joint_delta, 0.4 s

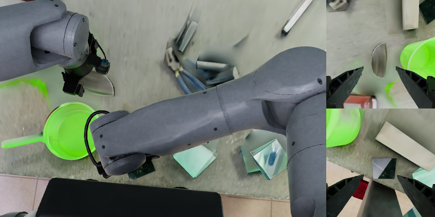R joints -32 -84 -26 -103 144 8 -73, 119 60 47, -10 -5 -99, 45 -89 0, 78. L joints 28 -36 8 -104 1 41 -57, 322 196 86, 0 0 -100, -99 17 0, 78. Camera 93 -16 903, 19 2 -98, 9 -100 0

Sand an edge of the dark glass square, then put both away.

R514494485502508494516500 L506490500517498493502500
